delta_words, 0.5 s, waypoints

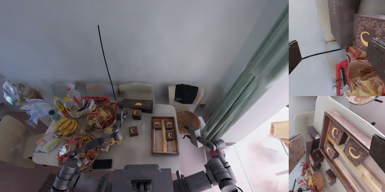R 365 1107 548, -29 65 70, 26 76 -59, 78. L -237 1102 763, 3 43 90, -10 90 -43, 78. Camera 1303, -1 75 66, 100 1 0

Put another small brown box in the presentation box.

R left 5 up 1 tipaway 0 L right 4 down 90 near 1 tipaway 0 open 1
